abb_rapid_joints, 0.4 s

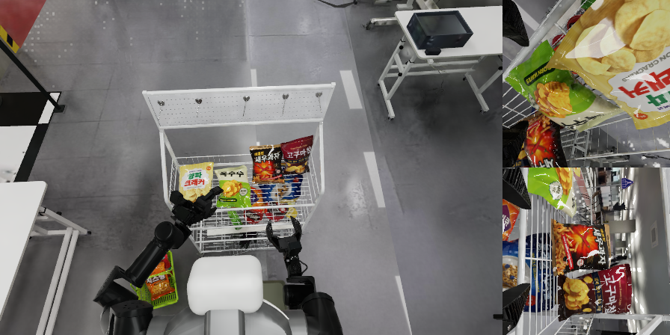R joints 22 0 0 -98 -4 -14 10, 447 -202 61, 99 15 -8, 14 -99 -6, 94. L joints -23 35 -36 -101 134 1 47, 530 62 71, 52 -50 -69, 57 -39 72, 94. Camera 38 -48 1269, 48 -2 -88, -4 -100 1
T_ROB_R: MoveAbsJ [21.8,-0.2,0.0,-98.1,-3.8,-13.9,9.9], vmax, fine, tool0;
T_ROB_R: g_MoveTo 94.2;
T_ROB_L: MoveAbsJ [-23.3,35.0,-36.3,-100.9,133.7,1.4,46.8], vmax, fine, tool0;
T_ROB_L: g_MoveTo 93.8;

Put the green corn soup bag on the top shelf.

T_ROB_L: MoveAbsJ [-12.4,46.9,-27.3,-117.7,139.5,-1.6,49.4], vmax, fine, tool0;
T_ROB_L: g_MoveTo 93.7;
